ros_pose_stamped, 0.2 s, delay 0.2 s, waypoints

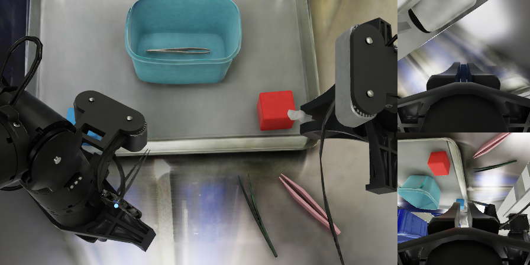R 251 -138 142, 12 64 -76, -99 9 -8, 11. L 177 90 42, -5 -13 -99, 53 84 -13, 10. Camera -4 2 713, 39 -3 -92, -3 -100 3
right_pose: {position: {x: 0.2514, y: -0.1381, z: 0.1421}, orientation: {x: -0.642, y: 0.684, z: 0.202, w: 0.279}}
right_gripper: {position: 0.0113}
left_pose: {position: {x: 0.1772, y: 0.0899, z: 0.0416}, orientation: {x: -0.274, y: -0.959, z: 0.067, w: 0.007}}
left_gripper: {position: 0.0096}

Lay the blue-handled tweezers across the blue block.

right_pose: {position: {x: 0.2509, y: -0.1373, z: 0.1418}, orientation: {x: -0.642, y: 0.683, z: 0.206, w: 0.279}}
right_gripper: {position: 0.0040}
left_pose: {position: {x: 0.1962, y: 0.0544, z: 0.0966}, orientation: {x: -0.176, y: -0.945, z: 0.275, w: 0.024}}
left_gripper: {position: 0.0000}
